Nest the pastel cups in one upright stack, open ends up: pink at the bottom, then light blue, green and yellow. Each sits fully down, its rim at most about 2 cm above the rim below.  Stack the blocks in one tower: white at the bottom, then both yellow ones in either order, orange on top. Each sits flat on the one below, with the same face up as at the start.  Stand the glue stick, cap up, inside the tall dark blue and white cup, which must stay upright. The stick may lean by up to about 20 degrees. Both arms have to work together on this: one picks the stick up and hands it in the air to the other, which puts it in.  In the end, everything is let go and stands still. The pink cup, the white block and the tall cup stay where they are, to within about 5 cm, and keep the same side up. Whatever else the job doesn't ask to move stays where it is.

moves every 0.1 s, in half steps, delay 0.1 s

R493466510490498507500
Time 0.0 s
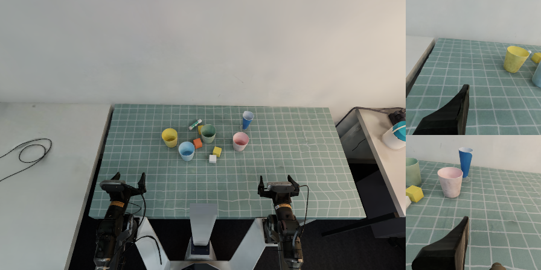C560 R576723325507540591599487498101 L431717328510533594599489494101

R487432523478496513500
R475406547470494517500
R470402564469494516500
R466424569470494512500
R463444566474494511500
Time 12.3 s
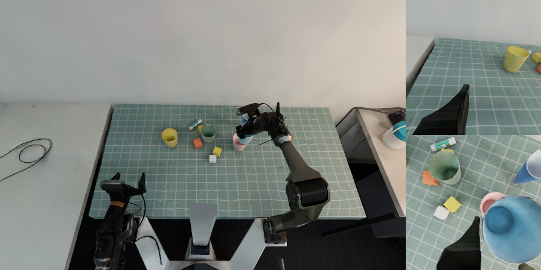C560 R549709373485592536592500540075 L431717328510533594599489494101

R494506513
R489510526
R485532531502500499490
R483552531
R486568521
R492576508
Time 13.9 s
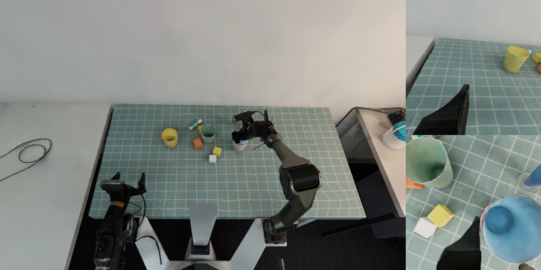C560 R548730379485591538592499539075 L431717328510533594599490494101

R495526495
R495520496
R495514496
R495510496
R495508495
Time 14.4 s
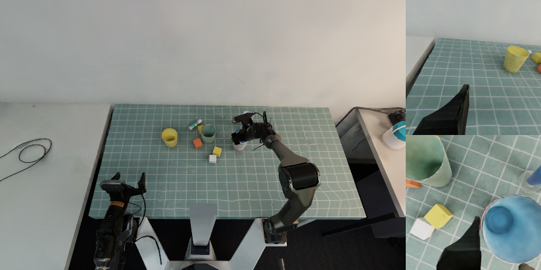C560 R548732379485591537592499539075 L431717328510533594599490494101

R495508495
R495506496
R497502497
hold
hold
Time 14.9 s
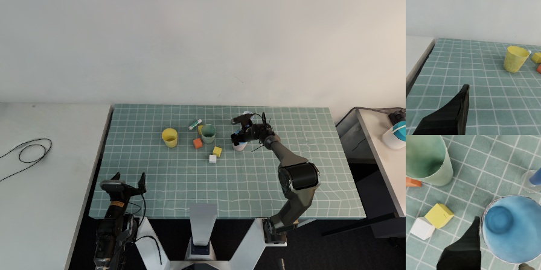C560 R547733378485591538592499540075 L431717328510533594599490494101

hold
hold
R500498500500500500526
R500498500500500500526
R498474501500500500518
R493452502
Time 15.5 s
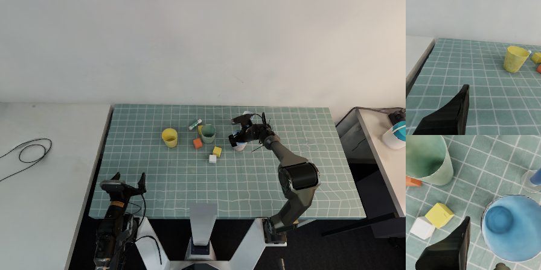C560 R547733378485592537592499540098 L431717328510533594599490494101

R468436510
R446428516
R431448518
R427472517
R427498515498502499500
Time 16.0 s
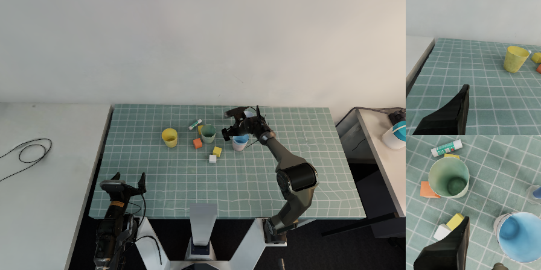C560 R535722381484591538591499540099 L431717328510533594599490494101

R427508515
R429508518
R434508519
R453504514
R463504513
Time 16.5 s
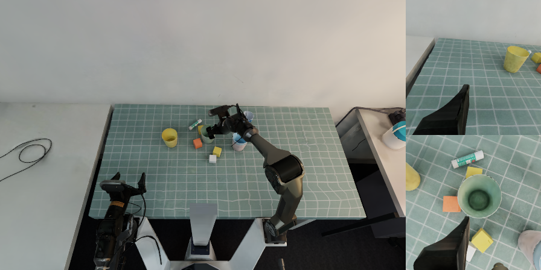C560 R521725383484591537592500540099 L431717328510533594599490494101

R470504512
R472504513
R476502510
R483502510
R490500507
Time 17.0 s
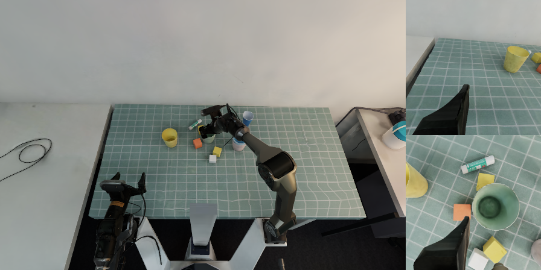C560 R514726385484591537592500540099 L431717328510533594599490494101

R492500508
R492500508499502498500
R489502509
R490502507
R494500507
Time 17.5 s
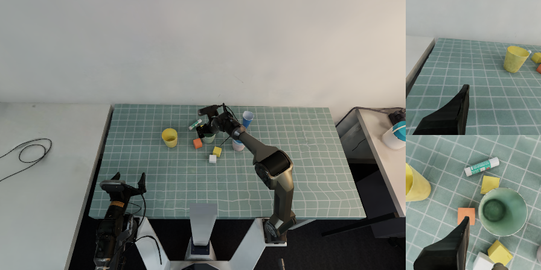C560 R511728386484592537592500539099 L431717328510533594599490494101

R499498504
R503496505
R503496505
R505496505
R503496505
R503496503
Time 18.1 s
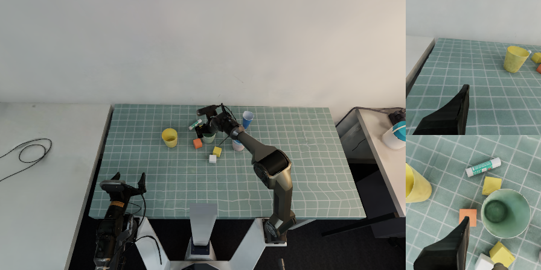C560 R510728386485592537592500539099 L431717328509533594599490494101

R503498503
hold
hold
hold
R497508512
R492516521
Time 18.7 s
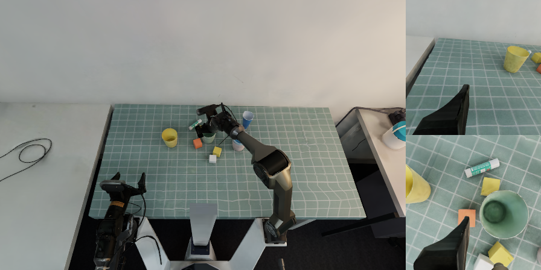C560 R510728387485592537592499539100 L431717328509533594599490494101

R493526519
R495530509502500499500
R496528505
R498524506
R499524502
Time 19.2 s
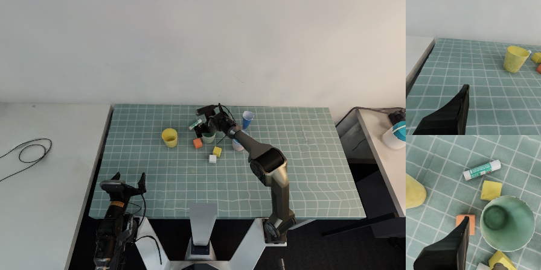C560 R509732389486592538592498539099 L431717328509533594599490494101

R500520500
R501520498
R501522498
R501524498
R501520498
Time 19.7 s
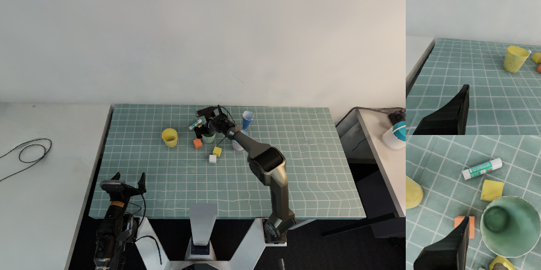C560 R509735389486591538592498539100 L431717328509533594599490494101

R501514498
R501508498
R501506498
R501506498
hold
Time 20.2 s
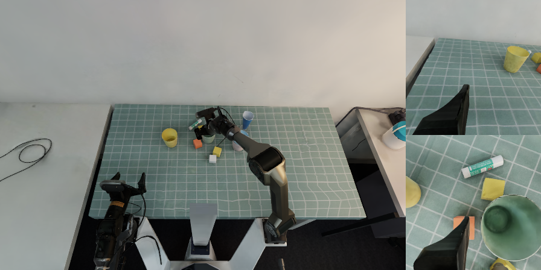C560 R509737389486591538592498539100 L431717328509533594599490494101

hold
hold
hold
R500498500500500500466
R500500500500500500466
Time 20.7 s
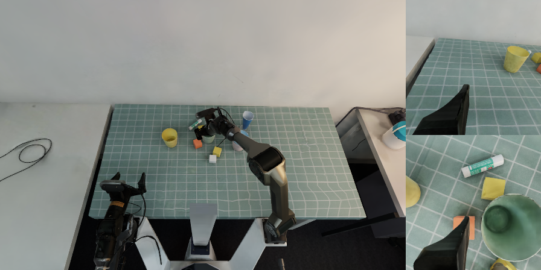C560 R509737389486591538592498539087 L431717328509533594599490494101

R500500500500500500479
R500498500500500500491
R500500500500500500491
R500500500500500500491
R507476498
R514454496
R532418490
R544386485
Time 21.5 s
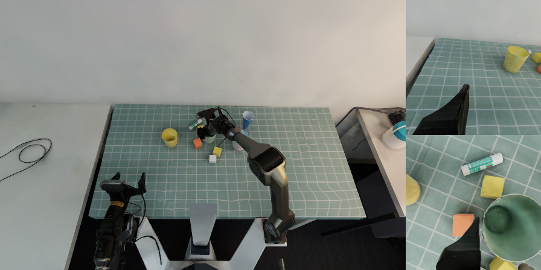C560 R511734388487592537592497539076 L431717328509533594599490494101

R556368484
R563366482
R569384478
R572400472
R575426469
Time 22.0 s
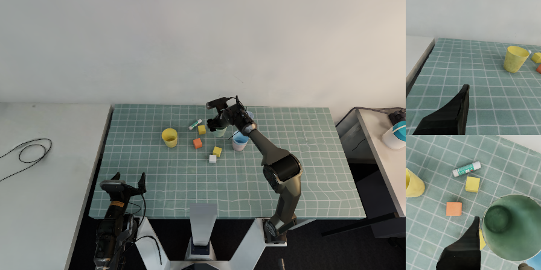C560 R524711385487592538592497539076 L431717328509533594599490494101

R574448467
R573470462
R566486462
R550490470
R540492476
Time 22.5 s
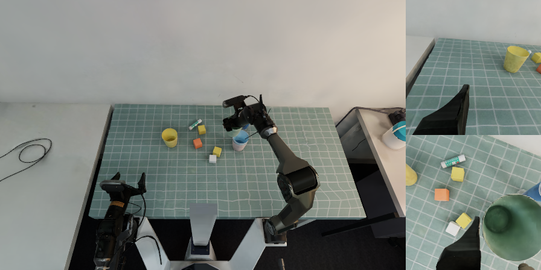C560 R538705379487592538592498538076 L431717328509533594599490494101

R533494478
R529494479
R523492484
R520490489
R512490493
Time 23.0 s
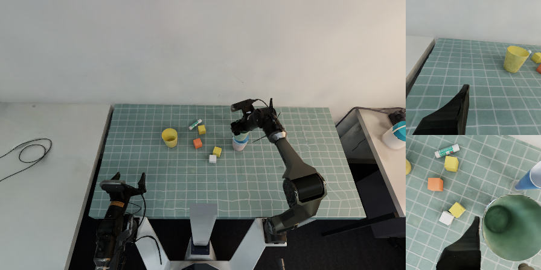C560 R545706375487592536592498539076 L431717328509533594599490494101

R510490494
R510492493
R512492493
R512492493
R507492496
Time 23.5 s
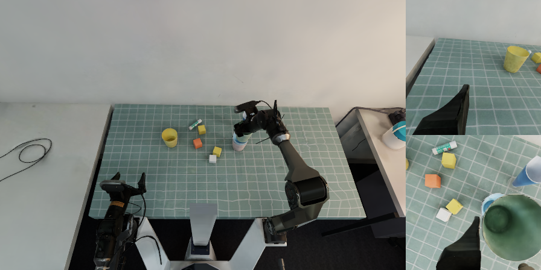C560 R548706373486592536592498539076 L431717328509533594599490494101

R502490499
R498490499
R498490499
R498490499
R498488499
R500490500
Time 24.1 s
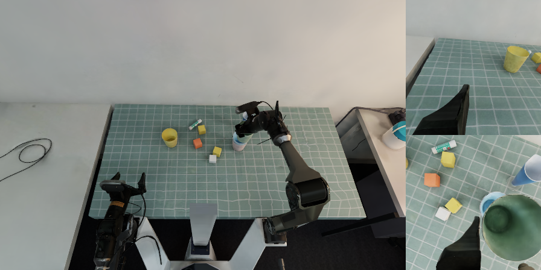C560 R548706373486592537592498539076 L431717328509533594599490494101

R500494500
hold
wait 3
R496504513
R493508525
R491530531
